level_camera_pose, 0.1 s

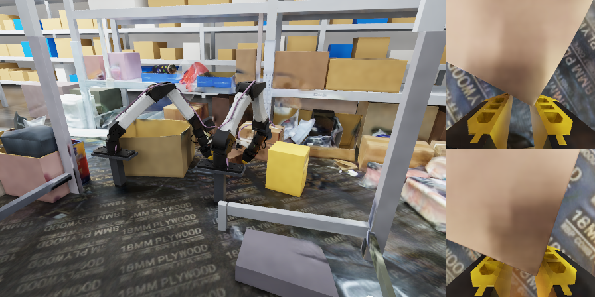R 129 597 1253, -40 90 13, 37 3 93, 24. L -61 584 1275, 47 87 -16, -21 -7 -98, 24. Camera 665, 0 38 92, 100 0 0
R532649563460590513537503593024 L485646569547587484479493402024

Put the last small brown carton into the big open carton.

R532646564461591514537502593024 L484645569546587485479494402024
